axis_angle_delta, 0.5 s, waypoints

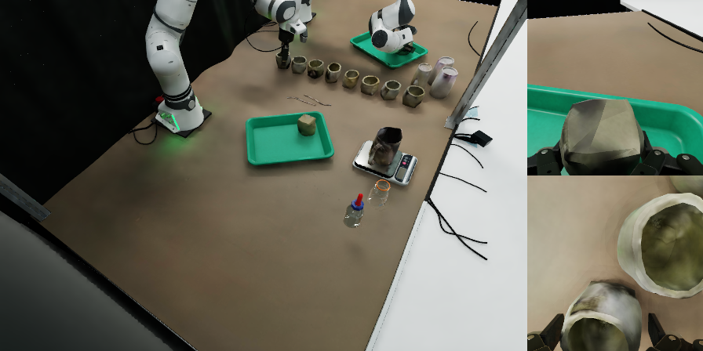R 153 45 31, -11 -7 -99, 51 -86 0, 90. L 650 444 26, 22 84 -50, 97 -26 -1, 74. Camera 853 -1139 865, -37 48 -79, 84 54 -6

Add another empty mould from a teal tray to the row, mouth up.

right position: 5.0 -4.9 8.5; rotation: -0.53 0.18 0.83 5.5; gripper: 9.0
left position: -1.1 -0.4 3.7; rotation: -0.89 0.46 -0.04 15.3; gripper: 3.4
